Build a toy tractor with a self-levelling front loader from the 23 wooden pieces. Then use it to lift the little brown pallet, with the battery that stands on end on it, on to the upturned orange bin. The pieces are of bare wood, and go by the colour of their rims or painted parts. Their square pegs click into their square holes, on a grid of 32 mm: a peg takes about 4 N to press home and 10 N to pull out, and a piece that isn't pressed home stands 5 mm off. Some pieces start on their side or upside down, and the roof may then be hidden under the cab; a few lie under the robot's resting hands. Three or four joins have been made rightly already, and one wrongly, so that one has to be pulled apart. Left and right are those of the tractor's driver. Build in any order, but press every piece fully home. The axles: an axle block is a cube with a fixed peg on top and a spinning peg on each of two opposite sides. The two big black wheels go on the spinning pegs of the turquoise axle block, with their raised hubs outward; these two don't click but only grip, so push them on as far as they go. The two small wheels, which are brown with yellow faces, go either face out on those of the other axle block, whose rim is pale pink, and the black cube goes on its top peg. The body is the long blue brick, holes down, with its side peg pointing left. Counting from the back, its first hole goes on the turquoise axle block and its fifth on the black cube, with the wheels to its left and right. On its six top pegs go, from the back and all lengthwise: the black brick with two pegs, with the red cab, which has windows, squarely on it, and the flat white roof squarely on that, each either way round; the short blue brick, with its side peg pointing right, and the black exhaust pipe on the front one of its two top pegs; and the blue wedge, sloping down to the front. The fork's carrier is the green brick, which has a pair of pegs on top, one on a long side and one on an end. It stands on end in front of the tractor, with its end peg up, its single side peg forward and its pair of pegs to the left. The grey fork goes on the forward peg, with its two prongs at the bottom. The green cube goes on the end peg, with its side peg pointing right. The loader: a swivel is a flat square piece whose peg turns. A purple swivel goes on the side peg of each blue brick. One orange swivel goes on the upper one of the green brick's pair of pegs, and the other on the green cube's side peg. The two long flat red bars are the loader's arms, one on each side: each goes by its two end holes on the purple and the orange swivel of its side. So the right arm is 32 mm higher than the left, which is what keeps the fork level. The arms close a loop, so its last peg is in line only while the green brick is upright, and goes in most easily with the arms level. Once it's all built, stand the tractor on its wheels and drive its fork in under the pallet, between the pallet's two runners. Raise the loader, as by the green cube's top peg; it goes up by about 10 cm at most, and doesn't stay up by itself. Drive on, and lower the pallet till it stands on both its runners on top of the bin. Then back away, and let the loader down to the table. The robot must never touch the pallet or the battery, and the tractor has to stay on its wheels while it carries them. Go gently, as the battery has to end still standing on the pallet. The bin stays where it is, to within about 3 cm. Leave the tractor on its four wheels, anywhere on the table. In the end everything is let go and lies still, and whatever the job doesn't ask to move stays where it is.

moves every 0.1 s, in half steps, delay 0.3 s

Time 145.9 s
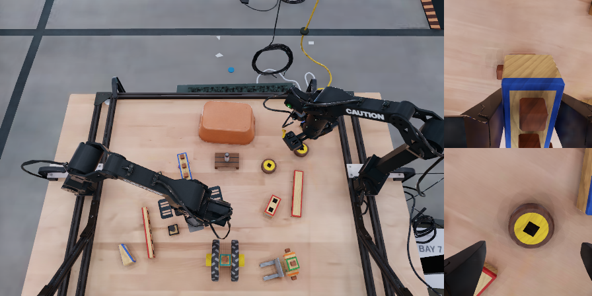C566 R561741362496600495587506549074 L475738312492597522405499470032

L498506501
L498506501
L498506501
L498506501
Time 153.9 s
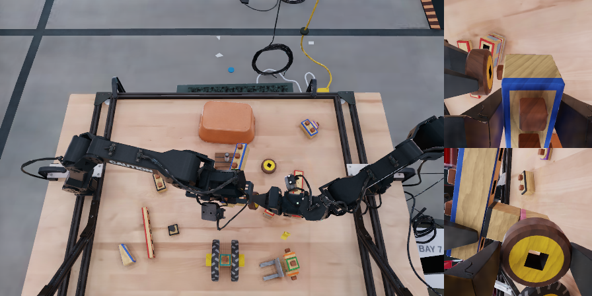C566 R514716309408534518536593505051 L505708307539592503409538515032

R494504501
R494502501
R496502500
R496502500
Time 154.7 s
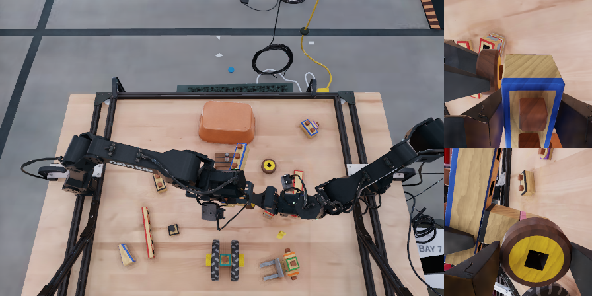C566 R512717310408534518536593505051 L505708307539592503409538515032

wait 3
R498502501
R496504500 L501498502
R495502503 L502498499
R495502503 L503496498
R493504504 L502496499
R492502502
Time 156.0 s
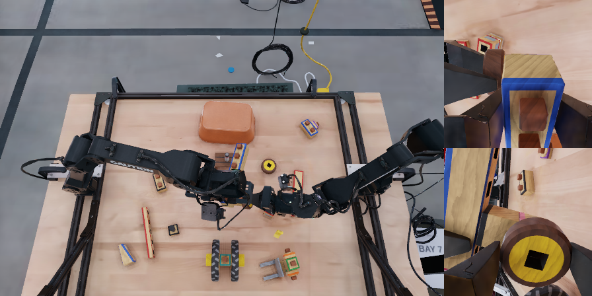C566 R510718310408535518536593505051 L505709307538593503408537515032

L507494501
L504496500
L504494500
L504494500
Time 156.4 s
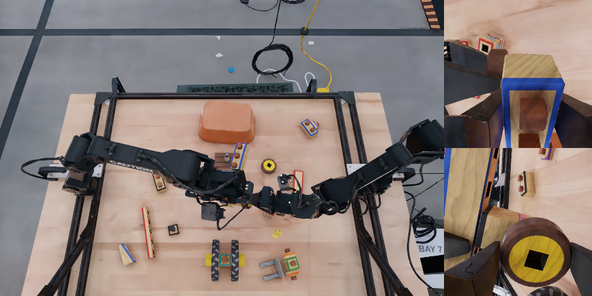C566 R509718310408535518536593506051 L505708307538592503408537515032

L504494500
L503494498
L504494500
L504494500
L505496497
L504494500
L504494500
R500500500 L503498501502500499490
R503498501 L501500502
L498502501501500502490
R502500499 L497504502
R502498499 L498502501501500502490
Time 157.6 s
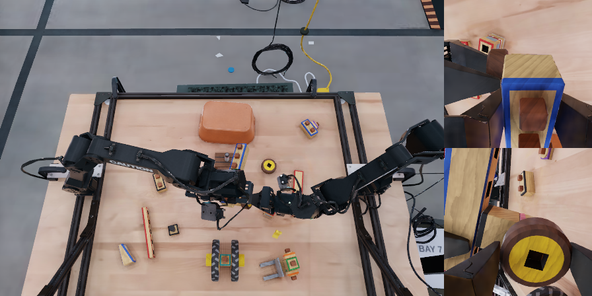C566 R509718310408535518536593506051 L505709307538592503408537515032

R502498499 L498506504
L498504501
L498504501
hold
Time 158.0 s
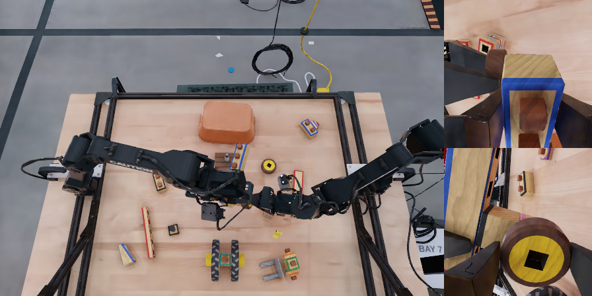C566 R510718310408535518536593506051 L505709307538592503409537515032

hold
R499500498500500500524
R497502499502500499524 L501502502
R498502501502500499521
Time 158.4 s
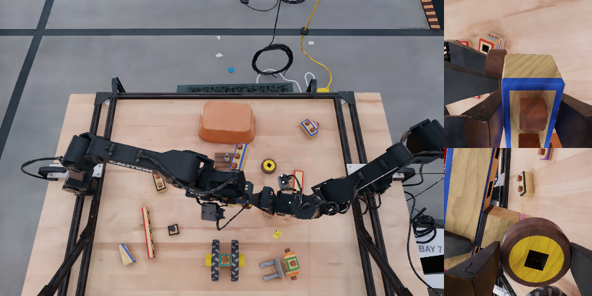C566 R510718310408535519536593506051 L505709307539592503409538515032

hold
R520492495 L496500505492490502490
R542484490 L489502509484480504490
R567478501511498487500 L480502514472462507490
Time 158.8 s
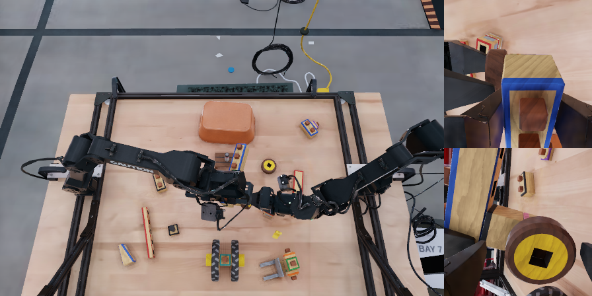C566 R509718310408535519536593506074 L505709307538593503408537515032

R583478517524496473500 L474506515463450512490
R568494547537488452500 L475504509456442516490
R548512572542484437500 L478502501453438515490
R526518579538478428500 L478500501454436517490
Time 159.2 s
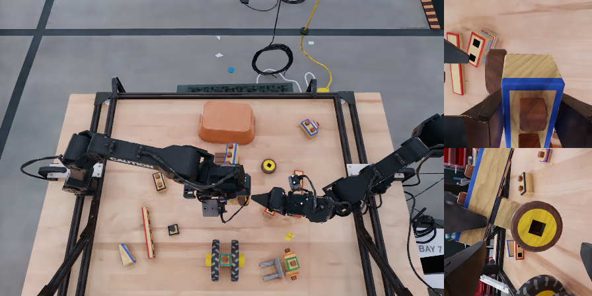C566 R519714310410538519541591510074 L502710310534594498406534494032

R522524575530476423500 L477504504455436521490
R514526573516472422500 L479504507456434525490
R514532573506470421500 L480502509456434525490
R513538575490468425500 L481504506457434526490
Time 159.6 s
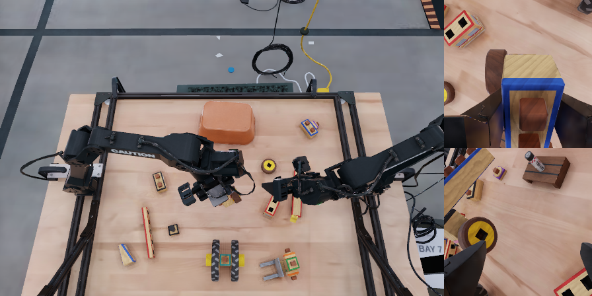C566 R527718322431568524571559538074 L498711313527595483417514446032

R512544578479468427500 L480504505459436530490
R510554570472474442500 L481502506460436532490
R506560559469480458500 L481504506460436534490
R502556531480490477500 L481506506460436534490
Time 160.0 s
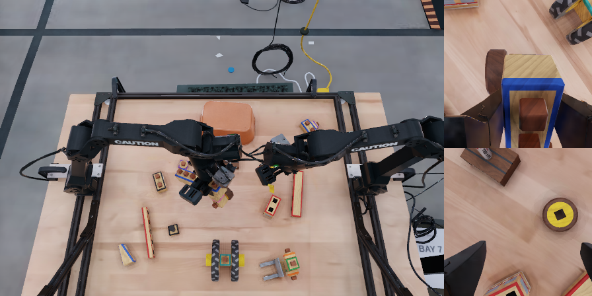C566 R530727337472595514582517555074 L493712316522592468451482415032

R500546512490494490500 L482504505461436536490
R499526498 L481504506462438538490
R500510500 L482502505463438540490
L481502506462440542490
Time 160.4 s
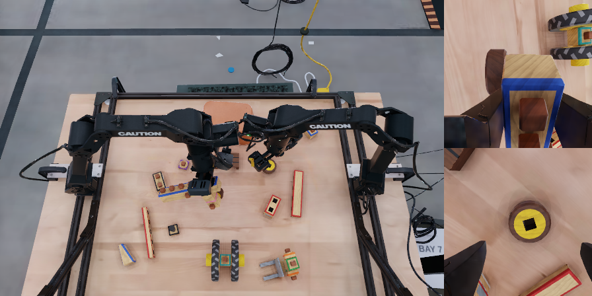C566 R532739346497600495578505563074 L488714317519587454500453412032

L481502506462440542490
L479502507460442543490
L477504508461444545490
L477502508461446545490
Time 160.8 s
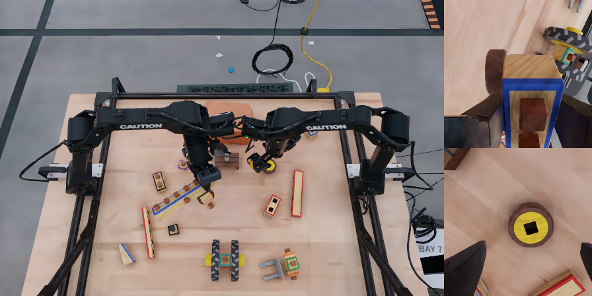C566 R532741346497600495578505563074 L482715318518579442549441436032

L477502508462448547490
L479502507465456540490
L480502509471462535490
L483502507478474526490
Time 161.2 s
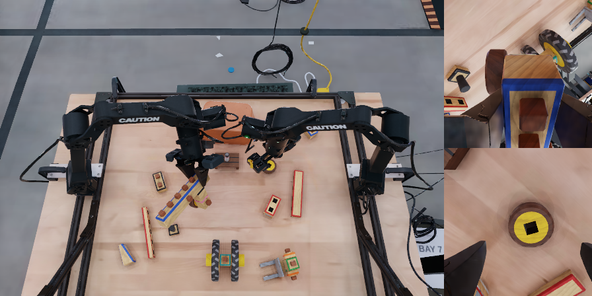C566 R532741346497600495578505563074 L477715319520569430584451476032

L487502505485482518490
L494500501492492509490
hold
hold
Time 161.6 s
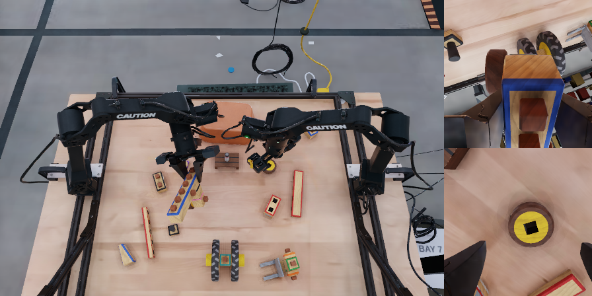C566 R532741346498600495578505563074 L473715319524561424595470505032

hold
hold
R502522499502498499500
R502544499502496499500
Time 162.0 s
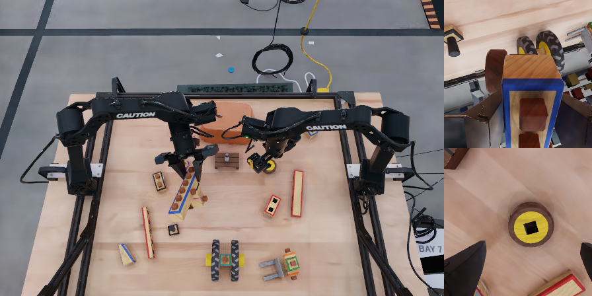C566 R532741346498600495577505563074 L472715320524560424596472508032

R501562497
R497568499
R497556499
R500540500
R498518501
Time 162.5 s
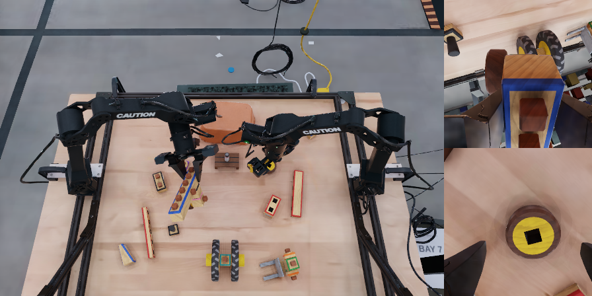C566 R532750345498600495576505565074 L472715320524560424596472508032

R498506501
hold
hold
R500500500500498500460
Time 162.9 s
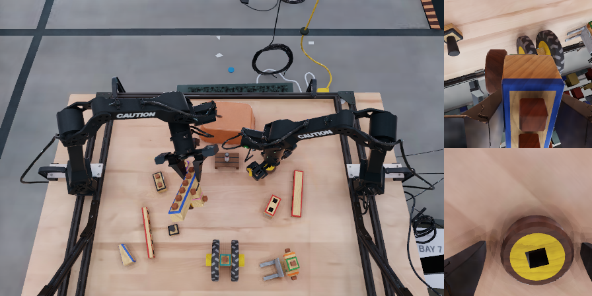C566 R532756345498600495576505565074 L472715320524560424596472508032

R500500500500498500460
R500500500500500500460
R500500500500500500460
R500500500500500500460
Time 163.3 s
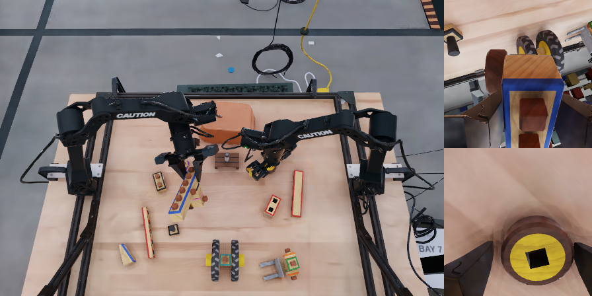C566 R532756345498600495576505565057 L472715320524560424596472508032

R500500500500500500460
hold
hold
hold
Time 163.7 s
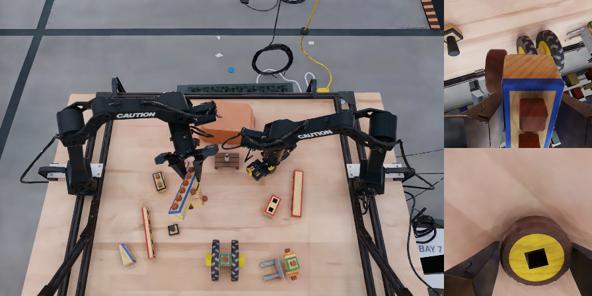C566 R532756345498600495576505565051 L472715320524560424596472508032

hold
R500480500
R500460500
R484432479507498517490
R471420457513496534490
R449420430515496556490
R437428416516496569490
R429438411509496577490
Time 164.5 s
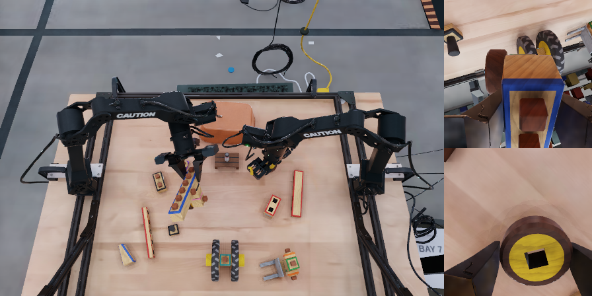C566 R530747343492600498574508566051 L472715320524560424596472508032

R429444411503496579490
R429450416494498579490
R427452415487496579490
R421456418480494574490
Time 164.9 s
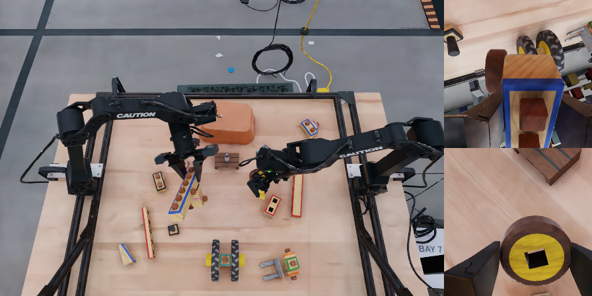C566 R517732326447585505562535570051 L472715320524560424596472508032

R418462416477492568490
R421478437479494549490
R426492459484496532490
R440502483493498516490
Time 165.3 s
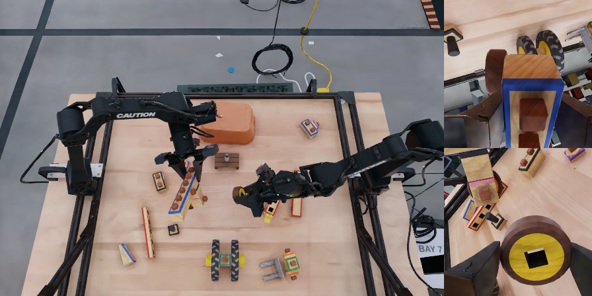C566 R501721309411546496532567566051 L472715320524560424596472508032

R457508492
R478504498
R493502499
hold
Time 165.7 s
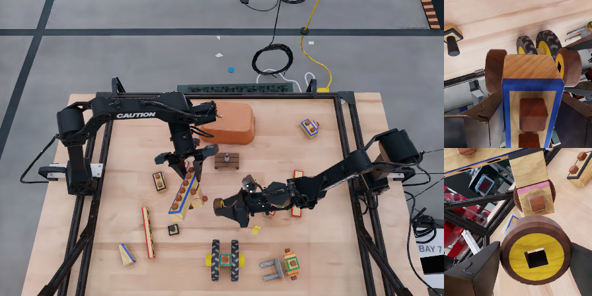C566 R488719302404527491516578560051 L472715320524560424596472508032

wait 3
R496492514499502498490
R491484528
R489480534499504498490
R491484528
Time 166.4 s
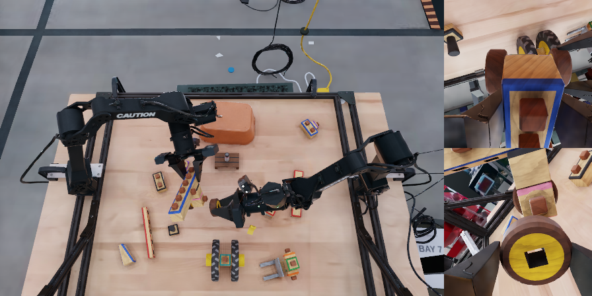C566 R486720302404527491517578560051 L472715320524560424596472508032

R494490515
R498496505
hold
hold
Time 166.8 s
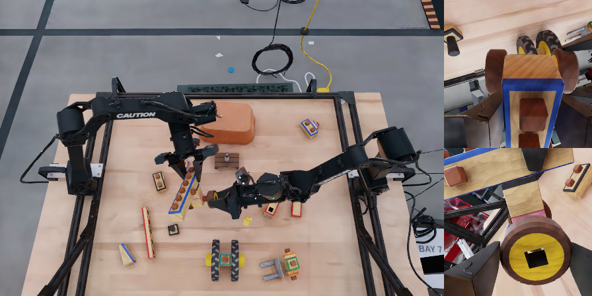C566 R484717308404529493519578559051 L472715320524560424596472508032

hold
R499498498499500498490
hold
R497498499
R497498499
R496500500
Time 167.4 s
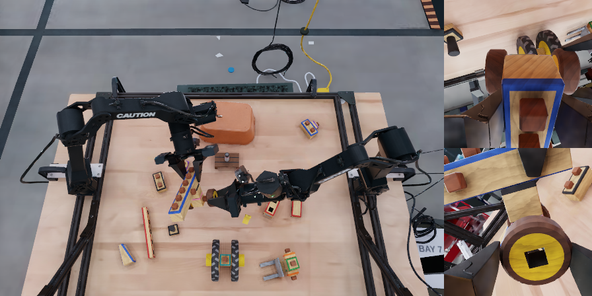C566 R484717308405529493519578559051 L472715320524560424596472508032

R491500500
R493504499
R494500501
R496502500
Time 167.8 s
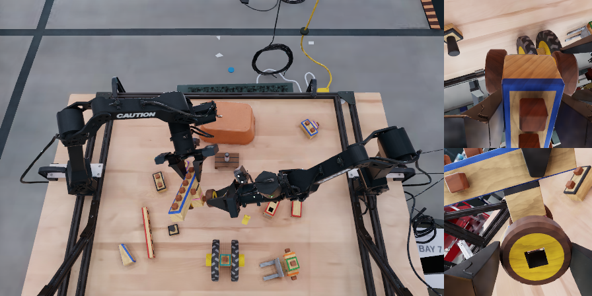C566 R483716308405529493519578559051 L472715320524560424596472508032

R496500500
hold
hold
hold
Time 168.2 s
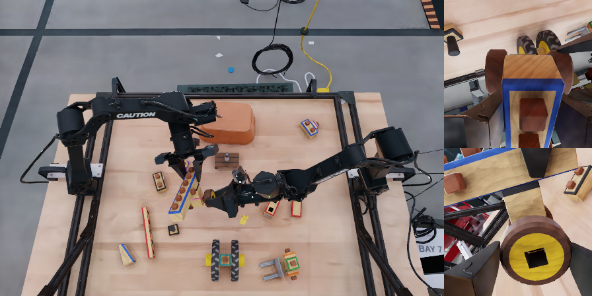C566 R482717308405529493519578559051 L472715319524560424596472508032

hold
R497502499
R493502499
R491502500 L500498500499500498490
R493502499
R495502498
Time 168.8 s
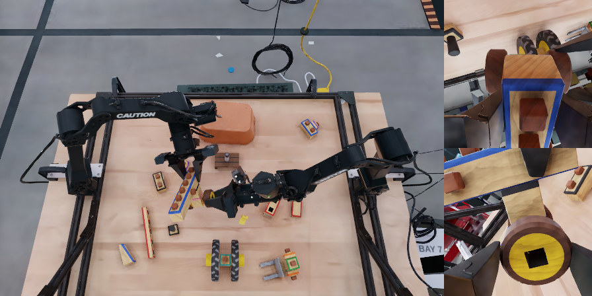C566 R482717308405529493519578559051 L472715319524560424596472508032

R493502499
R494502501 L503498501
R496500500 L503496501501498497490
R497500499 L505494502
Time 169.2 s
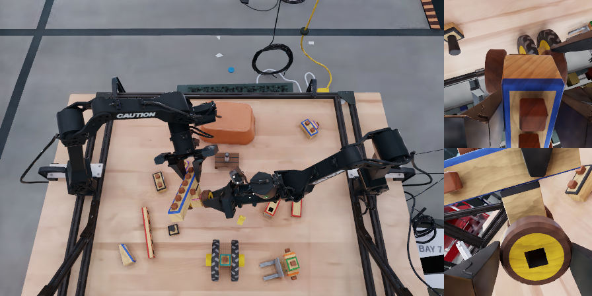C566 R480718308405529492519578559051 L472715319524560423596473508032

R498502501 L503496501498500497490
L503498501
hold
hold
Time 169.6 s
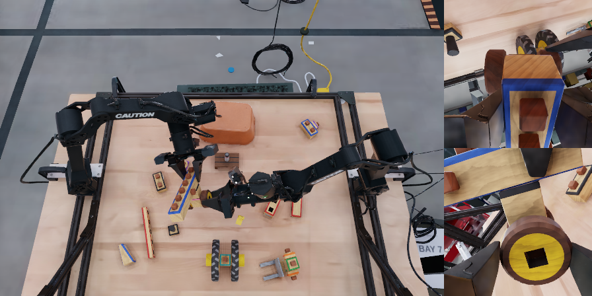C566 R480718308405529493519578559051 L472715319524560424596472508032

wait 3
R498502501 L503498501
L503496501
R497504499 L503496501
L503496501
L503496501
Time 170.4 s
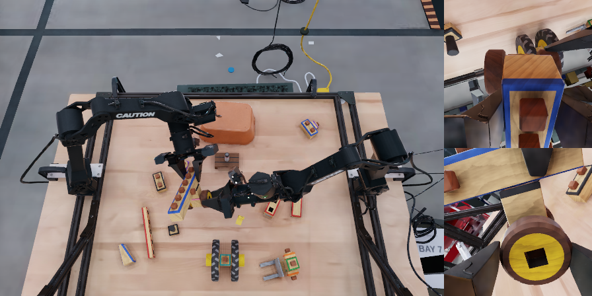C566 R480718308405529493519578559051 L472715319524559423595471508032

L503496501
L503496501
L503496501
L504496500
L504496500
L503498501
L504498502
L504496502
L503496501
L503496501
R501500502 L500500500
R503498501 L497502499501500502490
R505500502 L497504499
hold
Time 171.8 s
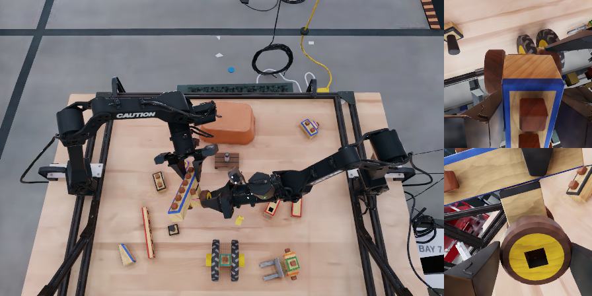C566 R479718308405529493519578559051 L472715319524559423596472508032

L497504499501500502490
L496504500
hold
hold
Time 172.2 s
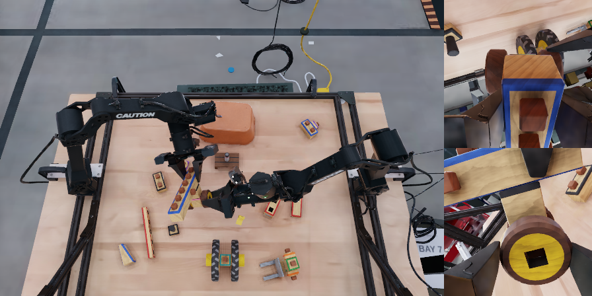C566 R480718308405529493519578559051 L472715319524559423595471508032

hold
hold
R500498500500500500524 L500500500
R500500500499500498524 L500500500499500498490
R499500498499500498521
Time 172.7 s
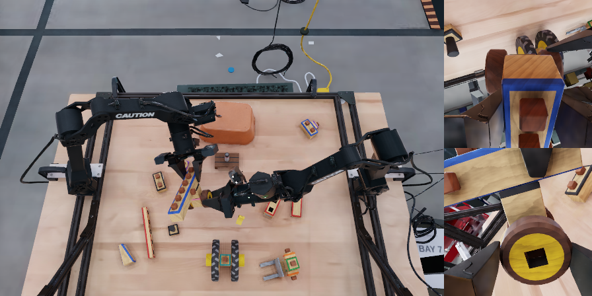C566 R480718308405529493519578559051 L472715320525560424595471508032

hold
R519490501 L511500499509506495490
R538488502 L520502498520514491490
R569480504506498494500 L528508496535528485490
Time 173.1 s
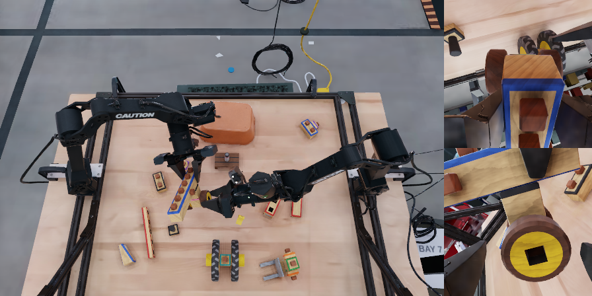C566 R480718308405530493520578559074 L471716319524560423596472508032

R592474503511496491500 L532510496544536480490
R613478512529488479500 L534512499552544475490
R623486518546480467500 L538512502558546472490
R626488520554470458500 L536516503560548473490
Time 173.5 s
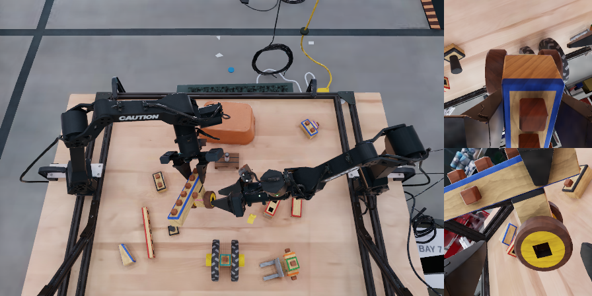C566 R490714308405531492520577561074 L476717320520570431593465490032

R624490520555466455500 L531518503561548474490
R620486522551462455500 L528522500560550475490
R618486523549458456500 L526524501561550477490
R619486524543456458500 L522530502559548478490
